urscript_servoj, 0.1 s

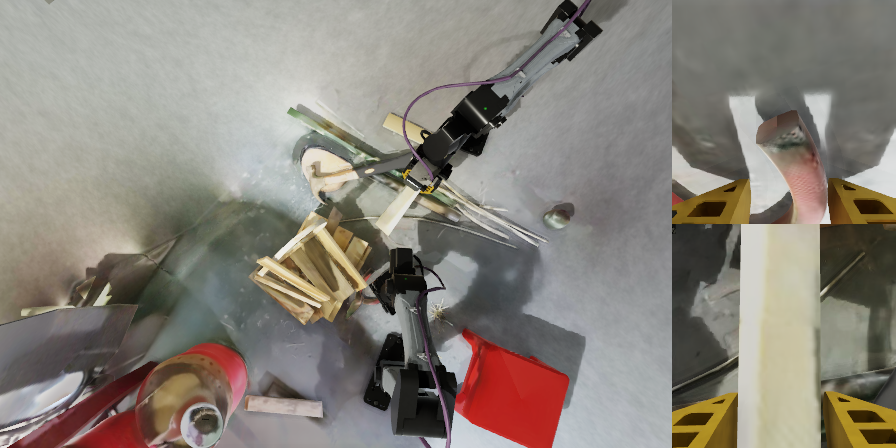R joints 63 76 57 -37 -7 -10, 135 -88 157, 14 56 -82, 97 -25 0, 38. L joints -71 90 46 -52 -8 53, 93 210 14, 10 15 -98, -83 56 0, 35. Camera 233 219 1007, 6 -15 -99, -92 -39 0
servoj([1.1001, 1.3187, 0.9976, -0.6496, -0.1269, -0.1809]) # right
rq_move(151) # right
servoj([-1.2367, 1.5783, 0.7949, -0.8996, -0.1476, 0.9270]) # left
rq_move(159) # left

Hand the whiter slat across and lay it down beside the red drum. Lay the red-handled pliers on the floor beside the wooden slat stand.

servoj([1.1017, 1.3124, 1.0011, -0.6526, -0.1270, -0.1796]) # right
rq_move(255) # right
rq_move(116) # left
